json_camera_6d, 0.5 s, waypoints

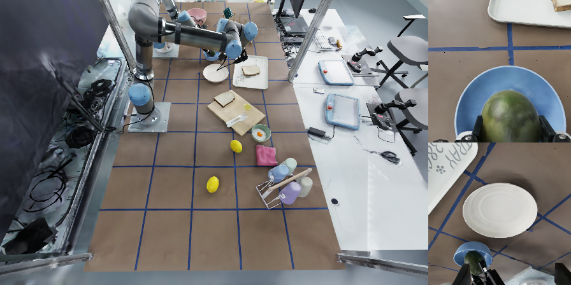R 74 -554 1198, -34 -1 94, -81 50 -29, 88. L -36 -746 1487, 57 40 72, 0 87 -49, 59. Camera 1010, 1 -49 -87
{"right": {"position": [0.074, -0.554, 1.198], "rotation": [0.469, 0.864, 0.183, -0.814, 0.503, -0.289], "gripper": 0.088}, "left": {"position": [-0.036, -0.746, 1.487], "rotation": [0.821, -0.281, -0.497, 0.003, 0.873, -0.488], "gripper": 0.059}}

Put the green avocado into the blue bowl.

{"right": {"position": [0.074, -0.554, 1.198], "rotation": [0.469, 0.864, 0.183, -0.814, 0.503, -0.290], "gripper": 0.088}, "left": {"position": [-0.031, -0.743, 1.492], "rotation": [0.820, -0.283, -0.498, 0.005, 0.873, -0.488], "gripper": 0.019}}
